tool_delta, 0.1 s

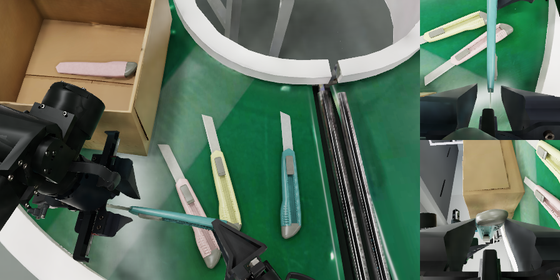R 14 584 92, -58 7 81, -1 100 -9, 35. L -116 570 121, 34 94 -7, -15 -2 -99, 29. Camera 698, 0 93 37, 100 0 0

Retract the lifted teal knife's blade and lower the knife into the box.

R500500500500500500486 L500498502501500500481
